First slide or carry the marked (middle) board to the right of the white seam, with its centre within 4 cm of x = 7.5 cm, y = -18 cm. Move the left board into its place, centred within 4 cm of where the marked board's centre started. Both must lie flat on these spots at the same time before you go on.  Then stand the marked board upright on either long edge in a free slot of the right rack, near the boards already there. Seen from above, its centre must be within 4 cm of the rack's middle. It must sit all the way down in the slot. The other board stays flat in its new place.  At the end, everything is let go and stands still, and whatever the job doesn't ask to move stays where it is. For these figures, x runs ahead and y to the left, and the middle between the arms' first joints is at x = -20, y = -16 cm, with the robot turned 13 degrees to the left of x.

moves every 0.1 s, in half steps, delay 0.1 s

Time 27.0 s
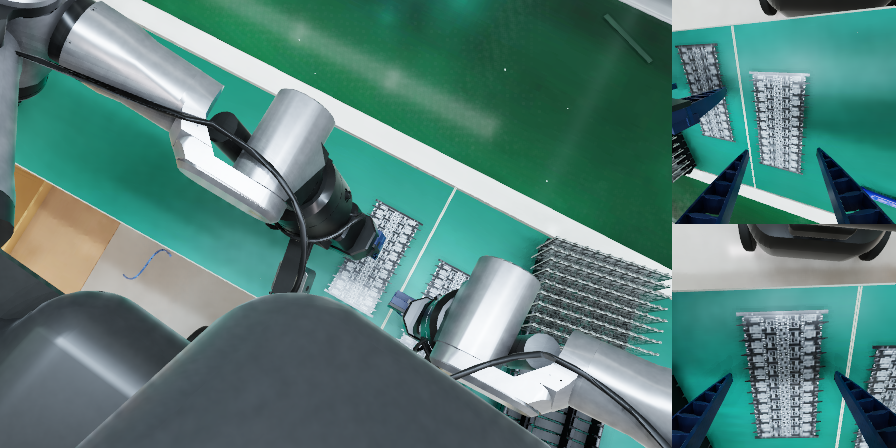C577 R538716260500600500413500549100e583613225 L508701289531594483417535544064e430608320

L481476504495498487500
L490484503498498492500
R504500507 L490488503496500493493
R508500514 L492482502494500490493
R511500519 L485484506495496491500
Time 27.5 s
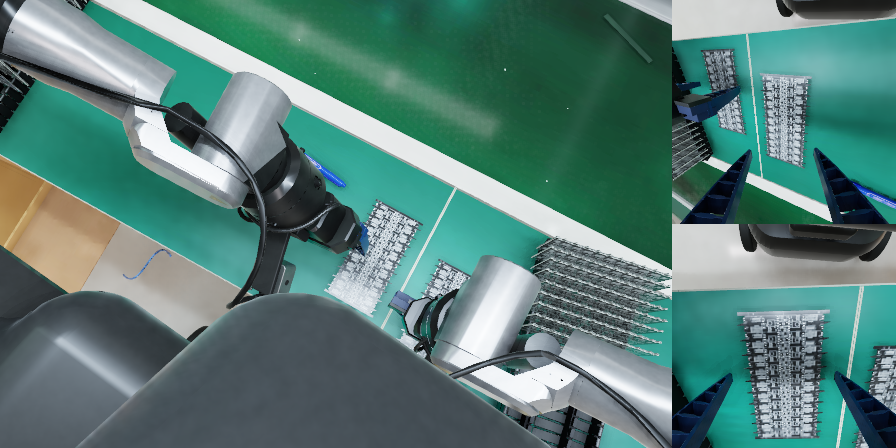C577 R539716260501600500413501549100e583613225 L505696289540589479421545542058e421604319

R506500519 L488484502495498491500
R504500516 L489486501496500493500
R503500514 L489488501496498493500
R503498514 L491492500
R499500510 L492494502498500497493
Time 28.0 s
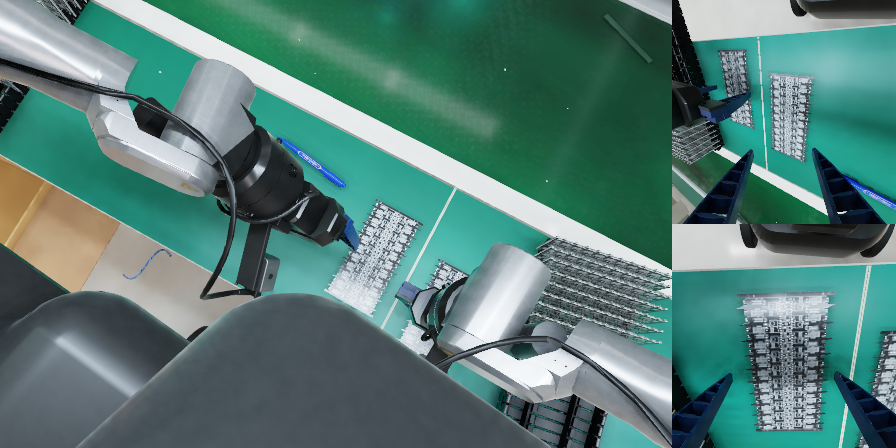C577 R541716263501600500413501549100e583612226 L502693289546586477424552539058e414600318

R497502506 L494490501497500495493
R497504504 L489492501498498497500
R500504504 L491494500498500497500
R499504503 L493494499497500495500
R498504501 L490494503
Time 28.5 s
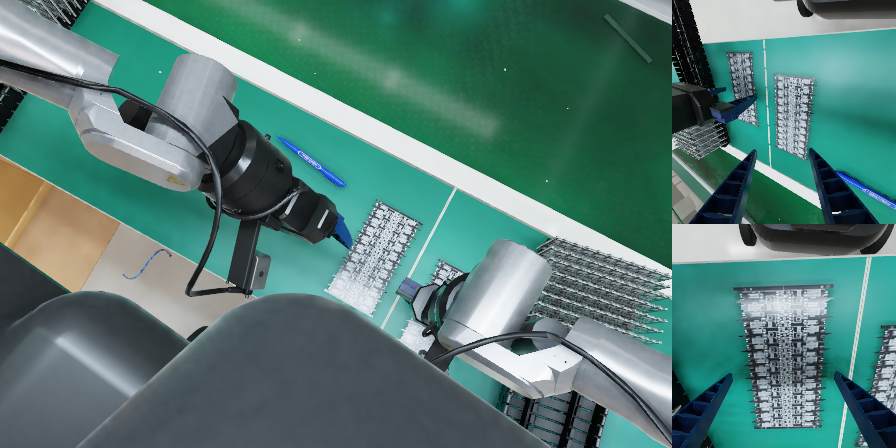C577 R541717264501600500413500549100e583613226 L501690289550582474427557538051e411598317

R498504501 L489494501498498497500
R498506501 L493492499
R498506501 L491494500498500497500
R498504501 L493492499497500495500
R498504501 L490494503498498497500
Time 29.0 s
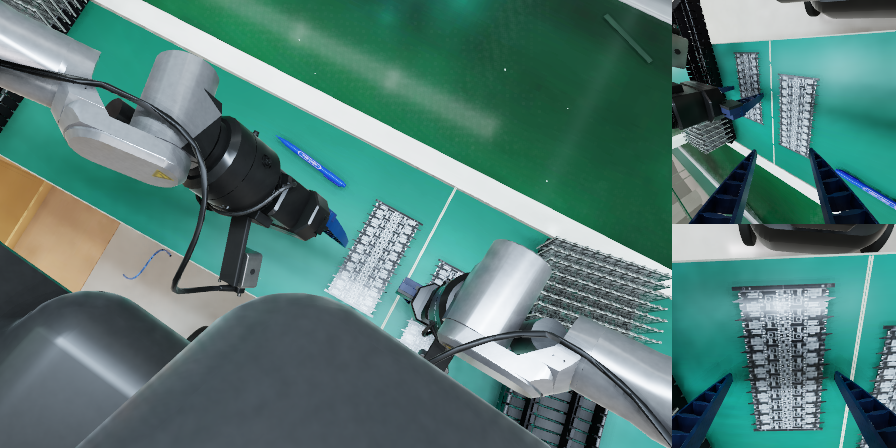C577 R541717265501600500413500549100e583613226 L500688289554580473429560536051e408595316

R498506501 L490494503498500497500
R498504501 L493496499
L497500502
hold
hold
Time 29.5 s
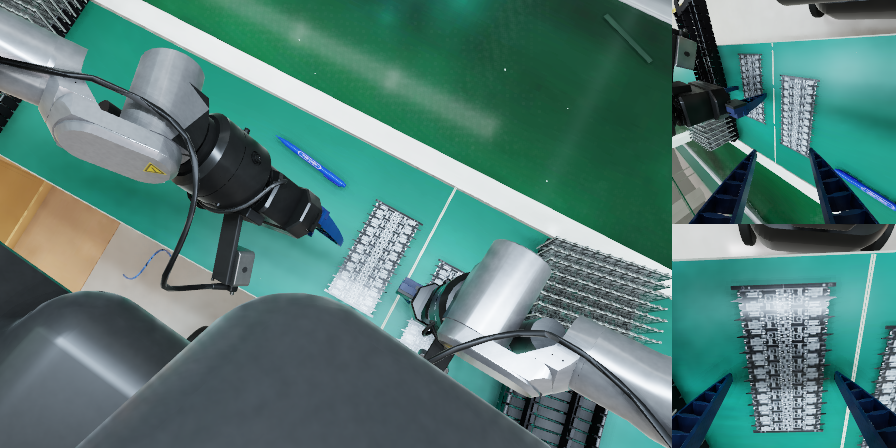C577 R541718265501600500413500549100e582613226 L499688289555579472430562535051e406594315

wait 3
R496502497500498500490
R494504497498498501490
R495504496498498501494
R499504498
R500506500
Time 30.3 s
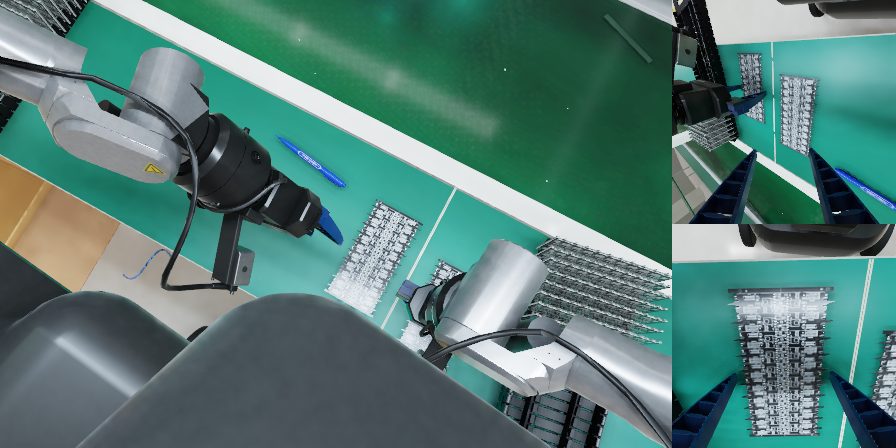C577 R540719264500600500412500548091e582614226 L499688289555579472430562535051e406594315

R500506500
hold
hold
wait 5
R502502499500500500470
R502502499500500500470
